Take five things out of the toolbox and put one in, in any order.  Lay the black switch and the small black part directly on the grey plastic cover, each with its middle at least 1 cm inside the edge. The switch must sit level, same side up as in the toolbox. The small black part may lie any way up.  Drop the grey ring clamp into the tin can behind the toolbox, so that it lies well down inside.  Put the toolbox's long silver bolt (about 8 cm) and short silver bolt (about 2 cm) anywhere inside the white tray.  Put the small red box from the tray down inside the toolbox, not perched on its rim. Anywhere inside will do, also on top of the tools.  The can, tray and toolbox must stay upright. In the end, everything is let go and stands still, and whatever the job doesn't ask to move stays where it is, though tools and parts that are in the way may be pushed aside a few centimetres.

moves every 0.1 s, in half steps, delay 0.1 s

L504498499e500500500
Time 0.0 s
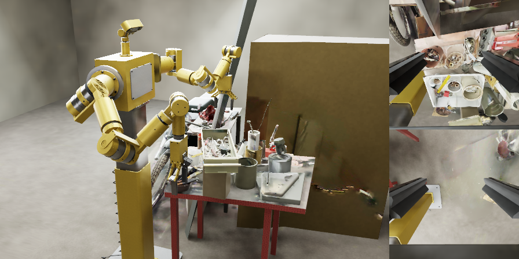C520 R479688584501600501464501407091e432636564 L542674815499600501594501467091e518622771

L516496496499504496500e501500502
L531492493498508490500e500500500
L546484487498510484500e500500500
L559478480499512481500e500500500
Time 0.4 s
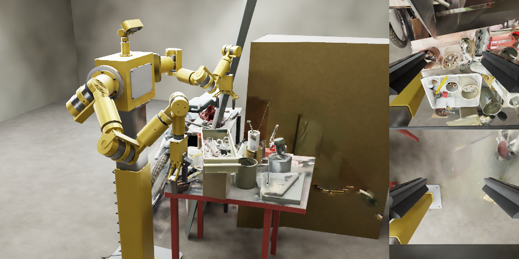C520 R479688584501600501464501407091e432636564 L547673814504600501593497464091e518622771

L569470474500516477500e498500501
L579460466501520474500e500498500
L585452458500522472500e500498500
L584444445500526470500e500496500
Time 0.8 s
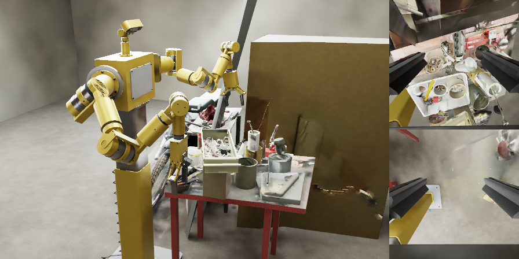C520 R479688584501600501464501407091e432636564 L565664806524597498585478452091e517622770

L583434435499528468500e500496500
L576426423499532468500e500496500
L567422411501536470500e500494500
L556418398501538470500e497494499
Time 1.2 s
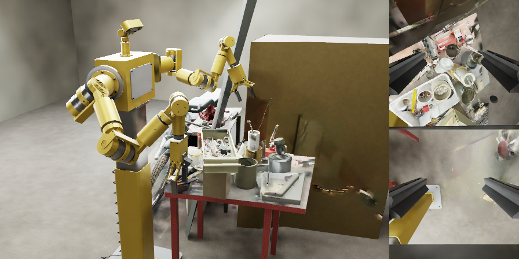C520 R479688584501600501464501407091e432636564 L580651792543590490568461438091e517621770

L542418388502540471500e497494499
L526420380503542473500e497494499
L506426374506542476500e497494497
L488434370507544478500e495494498
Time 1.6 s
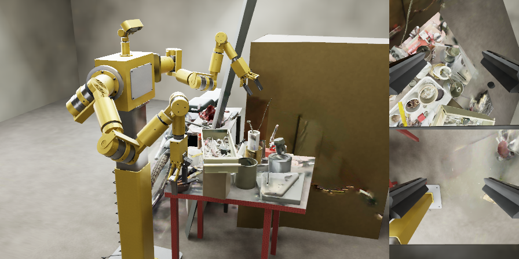C520 R479688584501600501464501407091e432636564 L588634767556580476538451422091e516619770

L471444370508546482500e494494496
L454458372511544483500e494494496
L439470377512544487500e494496496
L428486388515544490500e494494496
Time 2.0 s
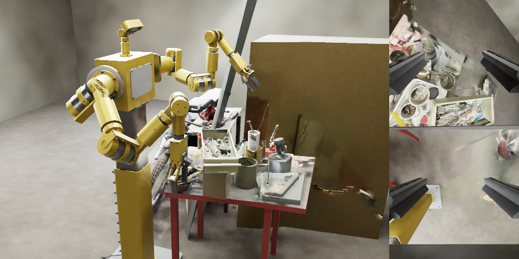C520 R479688584501600501464501407091e432636564 L579622735555574461500453412091e515618769

L422498399516540492500e494494496
L415510410517538494500e494494496
L412520424520536497500e494494496
L413528438521534499500e493492494
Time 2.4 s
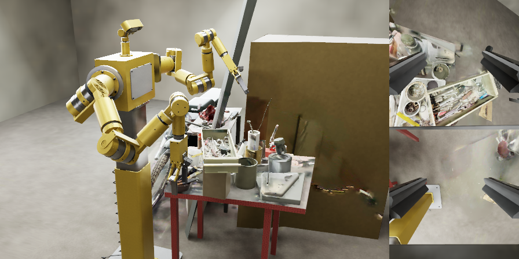C520 R479688584501600501464501407091e432636564 L563622717547576455475462411091e514617768

L418532452519530499500e494494496
L422534463519526499500e494496496
L430536473519524499500e494496496
L440536482517520500500e495498498
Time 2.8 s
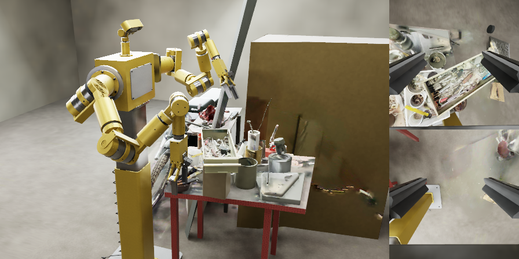C520 R479688584501600501464501407091e432636564 L546629707538582456457474414091e512615767

L449532489513516501500e497498497
L460526496511512502500e497498499
L472520500509508501500e497498499
L485512501506506500500e500498500
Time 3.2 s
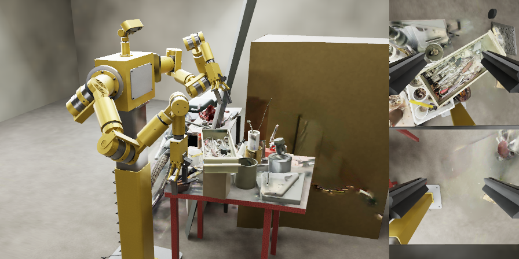C520 R479688584501600501464501407091e432636564 L536634704533586460448481417091e511615766

L494508502e500498500
L501504504
L501502504
hold
hold
L501502504
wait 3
L490518491503490501495
L481534484503478501495
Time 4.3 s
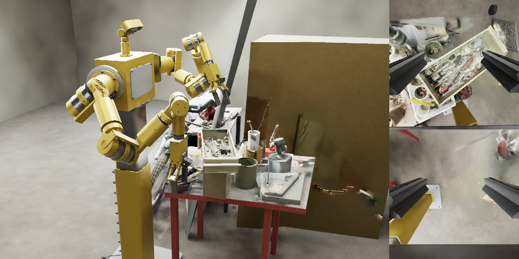C520 R479688584501600501464501407091e432636564 L534636703532587462448482416091e511615766

L464558473505466502485
L456574467508456504488e496474495
L455586465511448502478
L460586466513440500485
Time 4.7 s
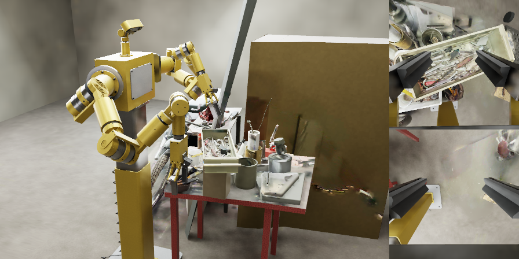C520 R479688584501600501464501407091e432636564 L525650697538589475475484405074e508612764

L481584471510458498487
L516572479504476494500
L520570486501488497500
L530562495e506510504
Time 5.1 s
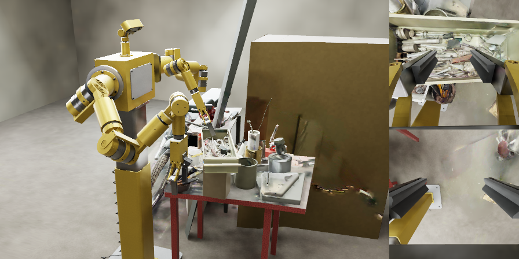C520 R479688584501600501464501407091e432636564 L520668690542590489500488401059e504598761

L523548498e511508507
L522532502
L508516499
L503506501
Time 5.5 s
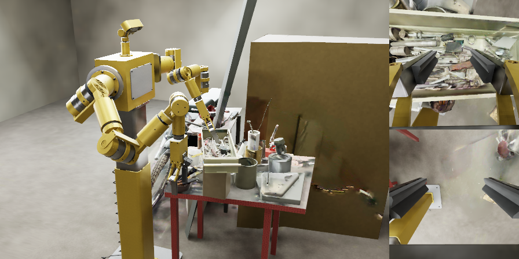C520 R479688584501600501464501407091e432636564 L525677690542590490501489401059e506600762

hold
hold
L509516497500504500500
L521532492500508500500
L522536496
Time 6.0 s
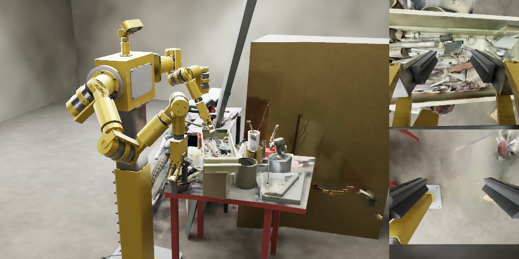C520 R479688584501600501464501407091e432636564 L526678689542590489499488401059e506601762

L519532499
L514530497
L513528500
L507518502502500499471e503496501
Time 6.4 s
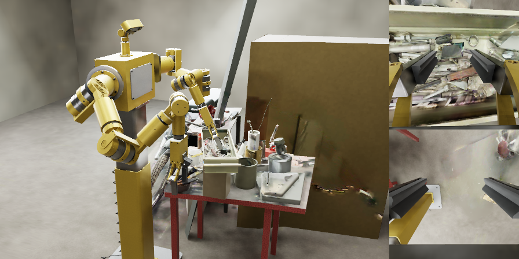C520 R479688584501600501464501407091e432636564 L529685688542590489498488401059e507604763

L503506501502500499471e503490501
L504496500499500498480
L500498500500500500490
L500500500500500500490
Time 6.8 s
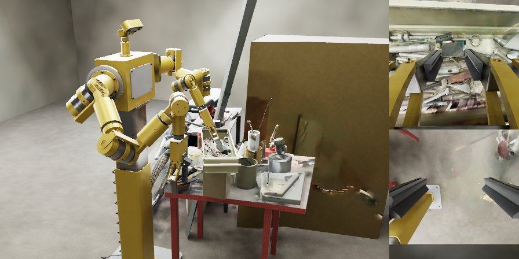C520 R479688584501600501464501407091e432636564 L530687688542590489498489401041e507604763

L500500500500500500490
hold
hold
hold
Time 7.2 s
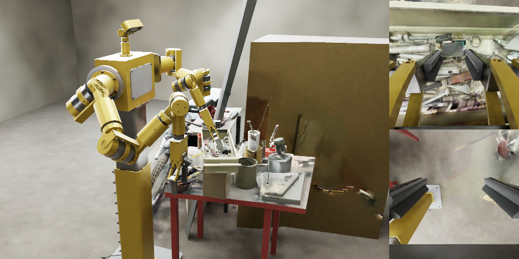C520 R479688584501600501464501407091e432636564 L530687688542590489498489401041e507604763

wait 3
L496474501
L490448502
L492410501
L493386503
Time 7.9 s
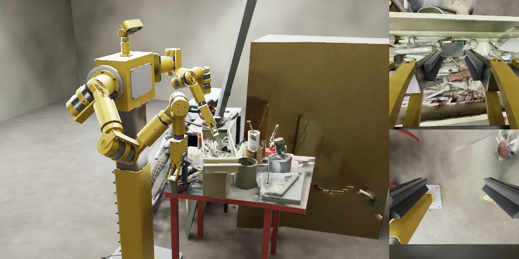C520 R479688584501600501464501407091e432636564 L529680689542590490498489401041e508600764

L548412510496504495490
L601452520495506491490
L631486532497504493490
L635502531497504493490
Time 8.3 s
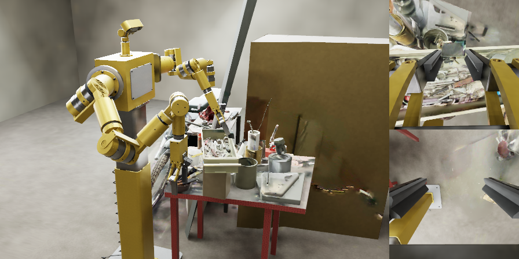C520 R479688584501600501464501407091e432636564 L541665691545588487493488401041e514593768

L638508532497502493490
L639510534497502493490
L637516534497504493490
L635522535498504490490
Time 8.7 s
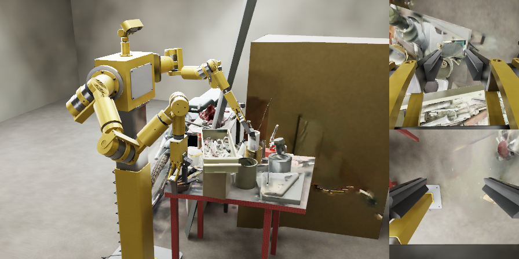C520 R479688584501600501464501407091e432636564 L569666696549585482488486402041e525596779

L621550538499502492490
L608576539
L580606538
L559622533
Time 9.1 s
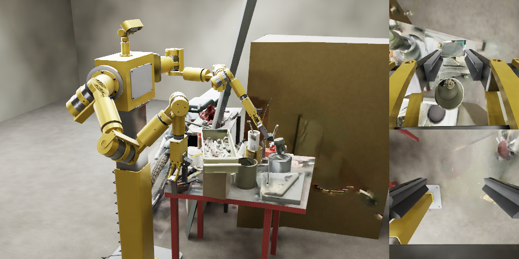C520 R479688584501600501464501407091e432636564 L593677702553582480484486402041e532604788

L542634531
L535636530e490586512
L524638525e480586503
L515640522
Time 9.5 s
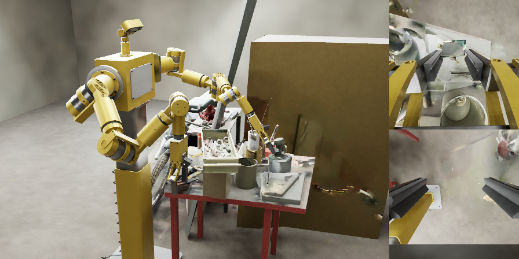C520 R479688584501600501464501407091e432636564 L603702707553582480485486402041e531618790

L510618515
L505600513
L500574506
L500558506
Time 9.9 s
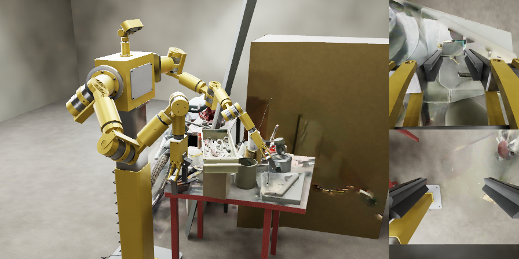C520 R479688584501600501464501407091e432636564 L606724710553582481485486402041e524630787

L501544502
L498538501
L495520498500500500514
L495506498500500500514
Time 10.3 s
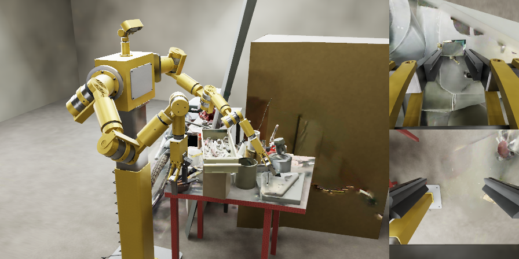C520 R479688584501600501464501407091e432636564 L606732710553583481485487402041e518635782

L500502500500500500511
hold
hold
hold
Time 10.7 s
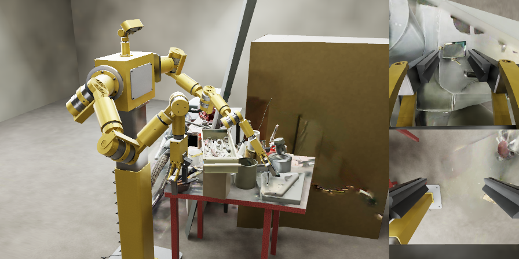C520 R479688584501600501464501407091e432636564 L606733710553583481486487402052e517635782

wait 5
L497476497
L495452498
L497418497
L495394498
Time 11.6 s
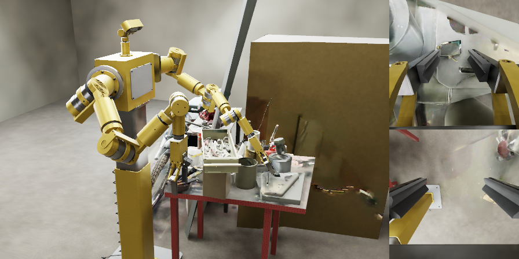C520 R479688584501600501464501407091e432636564 L603727709552583481485487402052e522632785

L493376492
L489370489
L480370482
L475372477
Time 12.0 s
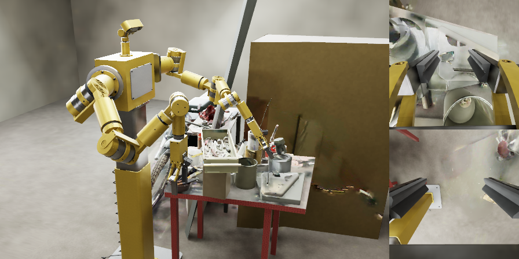C520 R479688584501600501464501407091e432636564 L600704708553583481485487402052e531620791

L465376475e505450490
L460376472e498452484
L436394466497502503494
L419404466499502503494
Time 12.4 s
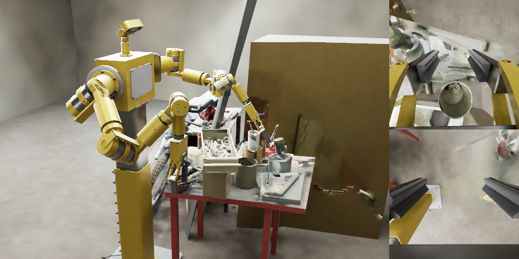C520 R479688584501600501464501407091e432636564 L593680705552583482486487402052e531609788

L400432467501500515500
L384456464502498529500
L379474466501498532500
L376484465500498528500
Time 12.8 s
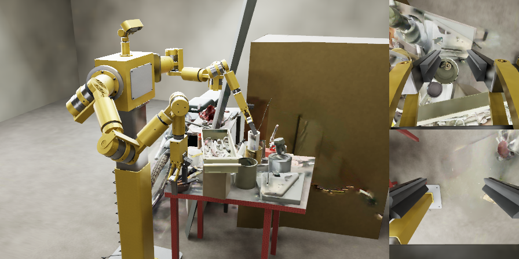C520 R479688584501600501464501407091e432636564 L571668699540590483489486402047e526600780

L376492470502498527500
L374494470503498526500
L392520474502498523500
L410546476501500519500
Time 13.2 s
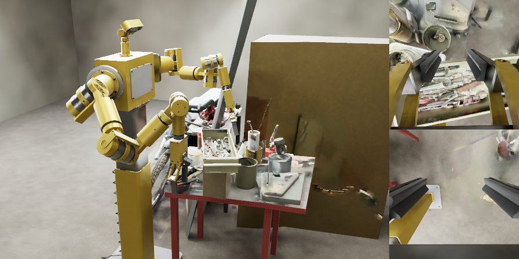C520 R479688584501600501464501407091e432636564 L546668694521597485494486401047e519596772

L451568488502500510500
L486576497
L496562501
L499544503
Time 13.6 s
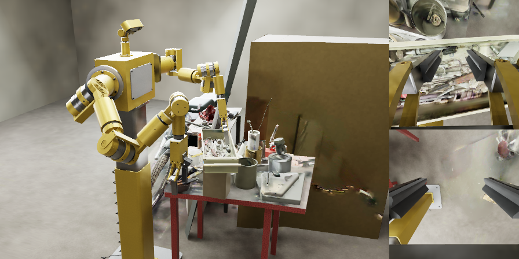C520 R479688584501600501464501407091e432636564 L537680691515598486495487401047e516602770

L501522502
L501508502
hold
hold
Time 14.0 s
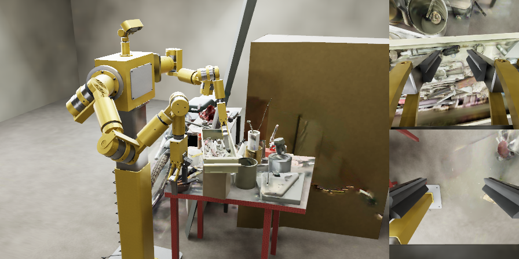C520 R479688584501600501464501407091e432636564 L537684691515598486495487401047e516605770

L500502500
L500504500
L500504500
L502506499
L502506499
L500506500
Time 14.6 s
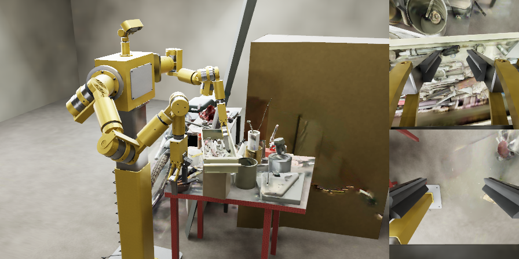C520 R479688584501600501464501407091e432636564 L537685691515598486495487401047e516605770

L502504499e506488504
L502504499e506486504
L500500500
L500500500
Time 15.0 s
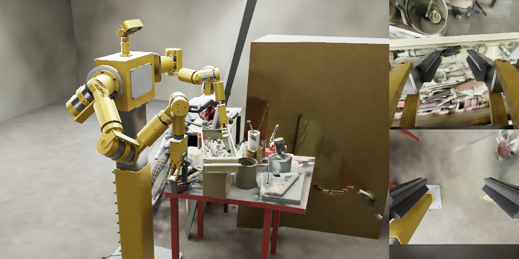C520 R479688584501600501464501407091e432636564 L537686691515598486496487401047e517604770

hold
hold
hold
L502500499
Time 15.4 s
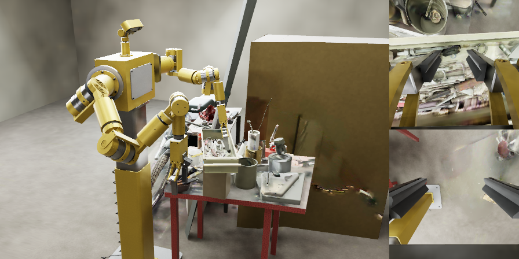C520 R479688584501600501464501407091e432636564 L537686691515598486495487401047e517604770

L504500499
L504498499
L505498496
L503500497
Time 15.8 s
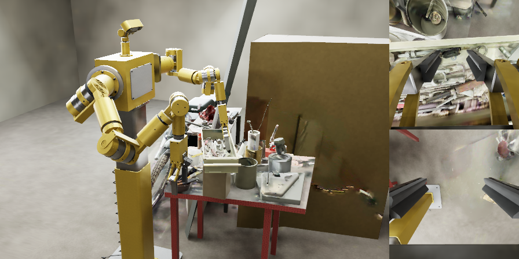C520 R479688584501600501464501407091e432636564 L538686691515598487496487401047e517604770

L500502500
L500504500
L500504500e503488503
L500504500e503488503
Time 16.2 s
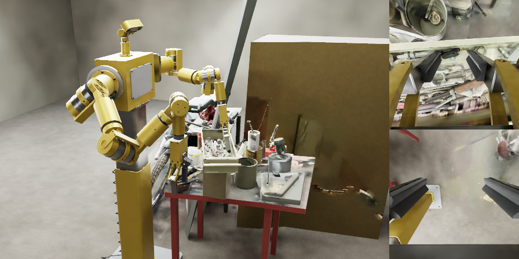C520 R479688584501600501464501407091e432636564 L538687691515598486495487401047e516603770

L500500500
L500500500
hold
hold
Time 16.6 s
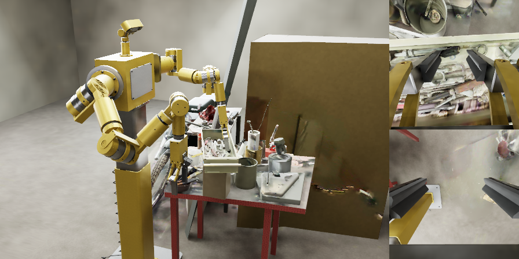C520 R479688584501600501464501407091e432636564 L537687691515598487496487401047e516602770

L500500496
L500498489
L500500487
L496502484
L496502484
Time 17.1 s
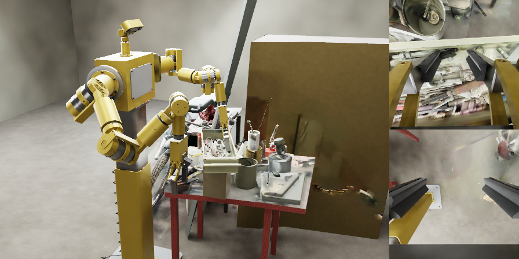C520 R479688584501600501464501407091e432636564 L538687689515598487496487401047e514602768

L496502484
L496502484
L497500486
L498500494e491486493
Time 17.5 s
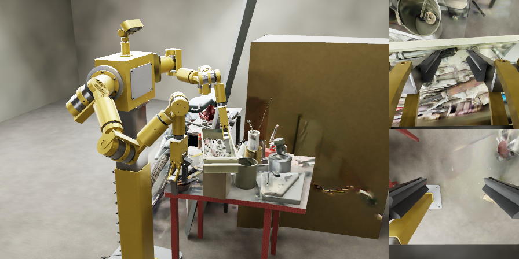C520 R479688584501600501464501407091e432636564 L538687686515598486496487401047e510601765

L497500503500496500500e506486504
L506498511499492498500
L504500511500494500500
L503500507
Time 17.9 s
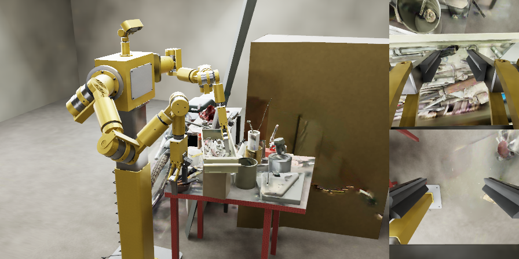C520 R479688584501600501464501407091e432636564 L537687686516598486499486401047e510600765

hold
hold
hold
L501502502500498500500
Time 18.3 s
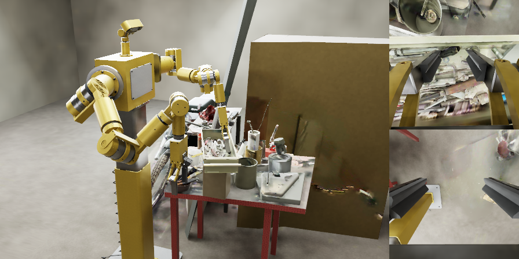C520 R479688584501600501464501407091e432636564 L537687686516598486499486401047e511600765

L501504502
L501504502500496500500
L499506503
L499506503500496500500
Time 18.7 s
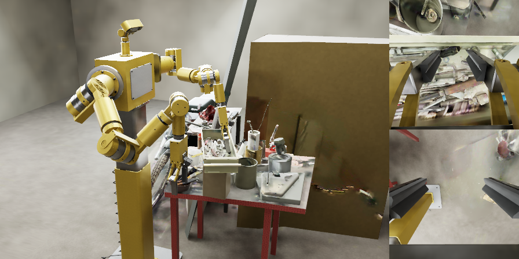C520 R479688584501600501464501407091e432636564 L537688686516598486501486401047e511600765

L501506502
L501506502500496500500
L500500500500500500500
L500500500500500500500
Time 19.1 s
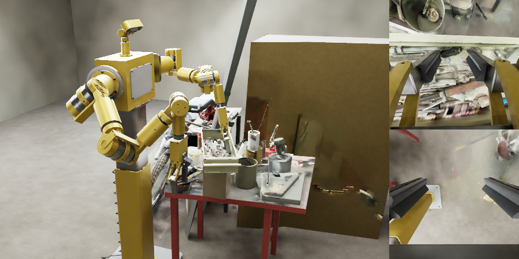C520 R479688584501600501464501407091e432636564 L537689687516598487503486401047e511600765

hold
hold
hold
L500502500
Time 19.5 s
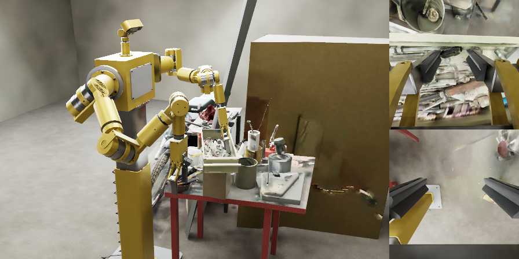C520 R479688584501600501464501407091e432636564 L537689687516598487503486401047e511600765

L501504502
L501506502500496500500
L498506501
L498506501
L501506502500498500500
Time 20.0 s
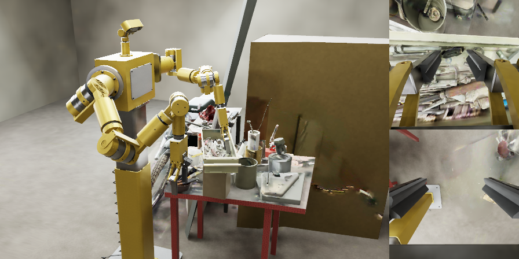C520 R479688584501600501464501407091e432636564 L537690688516598488505487401047e511601765

L501504502
hold
Le497490499
Le497490499
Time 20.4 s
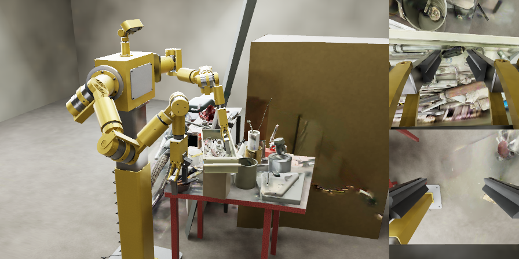C520 R479688584501600501464501407091e432636564 L537690688516598488506487401047e511601766

hold
hold
hold
L500500500500500500495
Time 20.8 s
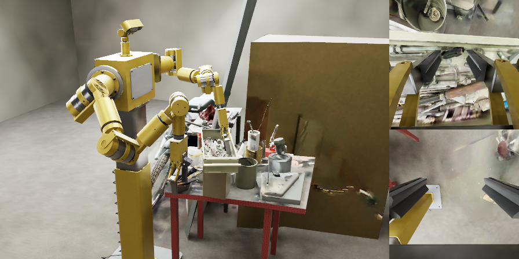C520 R479688584501600501464501407091e432636564 L538690688517598488506487401047e511600766

L500500500500498500495
L500500500500500500492
L499500498500500500492
L500500500500500500492
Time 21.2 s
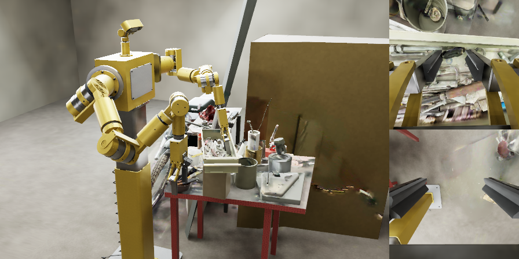C520 R479688584501600501464501407091e432636564 L538690688517598488506487401041e511600766

L500500500500500500492
L500500500500500500492
L500500500500500500492
L500500500500500500492
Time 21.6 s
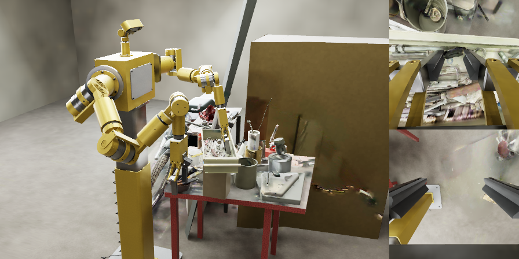C520 R479688584501600501464501407091e432636564 L538690688517598488506487401035e511600766

L500500500500500500495
L500500500500498500506
L498474501
L496448501
